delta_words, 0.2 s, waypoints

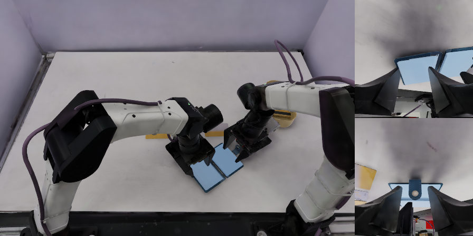R 179 689 374, -11 99 -5, 57 2 -82, 49. L 63 687 321, 9 99 6, 81 -11 57, 57. Camera 705, 0 80 59, 100 0 0

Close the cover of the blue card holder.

R right 1 down 5 near 4 tipnear 1 tipright 1 close 1 L right 5 up 15 away 2 tipright 1 close 1
